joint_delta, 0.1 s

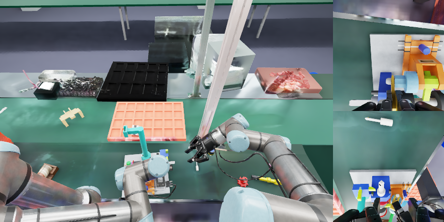R joints 79 -91 120 -94 -51 -121, 388 -77 163, -20 69 -70, -97 -21 7, 50. L joints 21 -104 139 -130 -68 -77, 336 71 108, 38 7 -92, -15 99 1, 9. Camera -59 10 974, 68 4 -73, 5 -100 0

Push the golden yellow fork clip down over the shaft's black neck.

R500500500500500500499 L490493509499507491491
